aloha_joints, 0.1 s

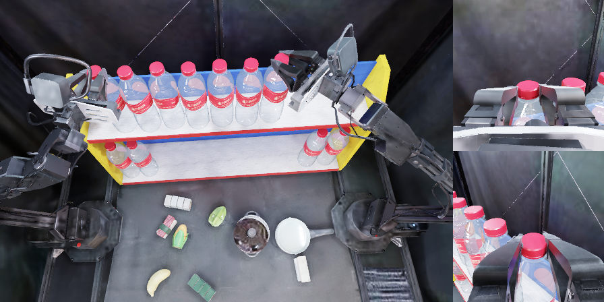R joints -30 -24 -1 -32 29 29, 252 -125 560, 69 72 -1, 72 -69 0, 19. L joints 5 -30 3 82 77 -61, 234 260 557, 98 -17 -2, -17 -98 -4, 22. Camera -169 -8 1038, 41 0 -91, -3 -100 -1
[0.091, -0.515, 0.055, 1.435, 1.337, -1.059, 0.35, -0.517, -0.423, -0.020, -0.566, 0.499, 0.506, 0.29]

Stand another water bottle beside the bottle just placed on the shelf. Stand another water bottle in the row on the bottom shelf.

[0.088, -0.514, -0.012, 1.452, 1.333, -1.028, 0.00, -0.514, -0.429, -0.097, -0.528, 0.519, 0.457, 0.00]
